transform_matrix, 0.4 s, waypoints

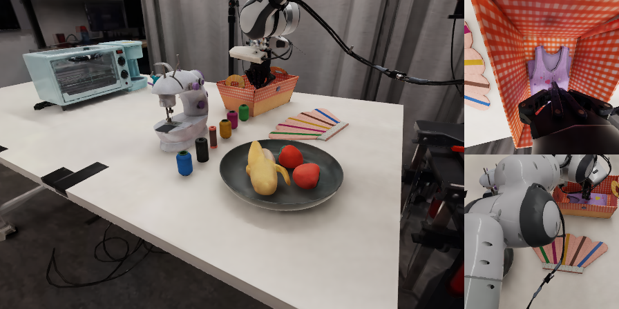R 686 -406 42, 7 -9 -99, 93 -35 10, 1. Camera 390 518 320, 36 -80 -49, -92 -39 -3
matrix: 0.358 0.931 0.069 0.686 0.932 -0.352 -0.092 -0.406 -0.061 0.098 -0.993 0.042; gripper: 0.001

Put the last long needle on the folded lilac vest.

matrix: 0.370 0.924 0.099 0.695 0.929 -0.366 -0.062 -0.403 -0.021 0.115 -0.993 0.044; gripper: 0.000
